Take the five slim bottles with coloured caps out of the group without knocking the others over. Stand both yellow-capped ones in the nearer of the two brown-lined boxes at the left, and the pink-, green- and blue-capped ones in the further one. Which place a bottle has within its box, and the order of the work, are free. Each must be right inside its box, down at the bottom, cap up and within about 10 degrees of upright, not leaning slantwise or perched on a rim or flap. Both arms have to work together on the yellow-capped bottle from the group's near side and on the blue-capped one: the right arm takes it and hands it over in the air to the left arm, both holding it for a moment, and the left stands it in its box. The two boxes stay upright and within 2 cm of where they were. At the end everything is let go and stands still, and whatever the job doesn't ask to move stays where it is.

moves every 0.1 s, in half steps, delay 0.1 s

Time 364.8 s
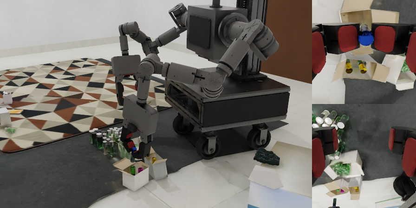C520 R460680757512595470592500539106e483604840 L470694613486597520437476574002e552598585

R493500519507500502500
R493498517
R496500516503500501500e503506495
R496500514505500503500e502506493
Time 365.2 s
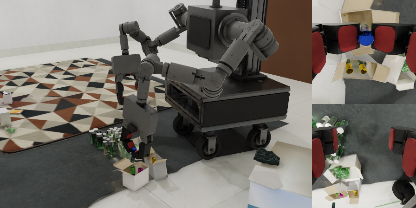C520 R459680760511596473592500539106e482603840 L470694613486597520437476574002e552598585

R495500512
R497500511
R497500509503500501500
R497500509
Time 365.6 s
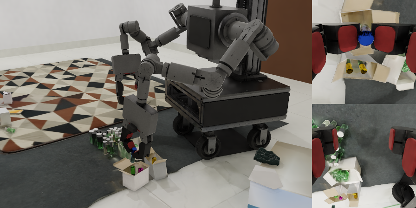C520 R459680762510596475592500539106e482604839 L470694613486597520437476574002e552598585

R497498509503500501500
R496500508
R495500506503500501500
R496500508
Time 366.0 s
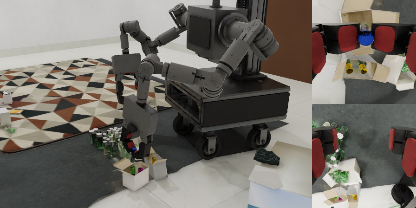C520 R458680764510597477592500539106e482604840 L470694613486597520437476574002e552598585

R496500508503500501500
R497500505e501506489
R497500505e501506489
R497500505503502501500
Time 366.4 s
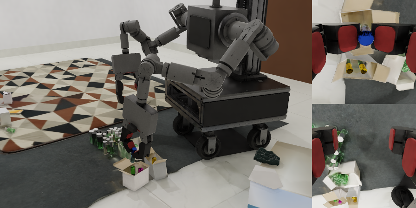C520 R458680766509597478592500539106e482604839 L470694613486597520437476574002e552598585

R496500508
R495500506
R495500506503500501500
R497500505
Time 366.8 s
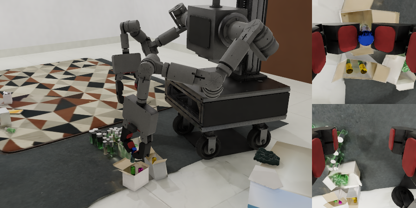C520 R458680766509597479592500539106e482604839 L470694613486597520437476574002e552598585

R498500507
R497500505
R497500503
hold
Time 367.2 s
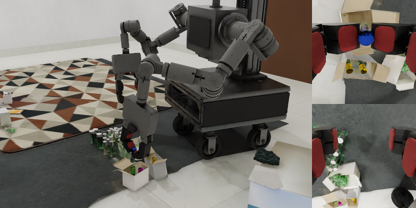C520 R458680767509598480592500539106e482604839 L470694613486597520437476574002e551598586

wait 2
L499510496491494492499
L496520495483490484499
L495524497483490484499
L494524502486492488499
L496518499489494493499
